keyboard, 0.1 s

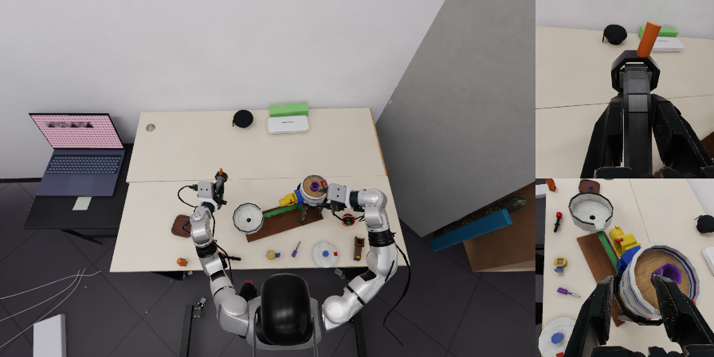R 163 819 327, -76 59 27, 17 -22 96, 38. L -192 902 413, 21 37 90, 97 -17 -16, 22. Camera 1116, -1 90 44, 100 1 0

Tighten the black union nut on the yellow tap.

R> a9 f1 q1 L> d8 r11 s3 i2 e3 x12
